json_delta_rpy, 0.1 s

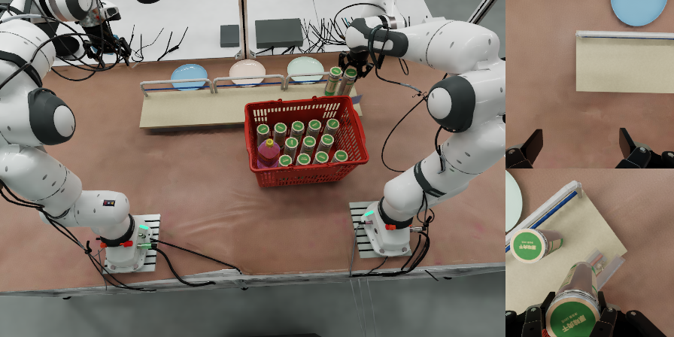R 543 -431 269, -2 1 -100, -63 -78 0, 54. L 549 496 398, -9 0 -100, 1 -100 0, 89. Camera -293 11 1165, 44 -1 -90, -6 -100 -2

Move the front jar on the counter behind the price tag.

{"right": {"position": {"x": 7.1, "y": -10.6, "z": 0.7}, "rotation": {"roll": -0.1, "pitch": 0.1, "yaw": -2.7}, "grip": 0.15}}
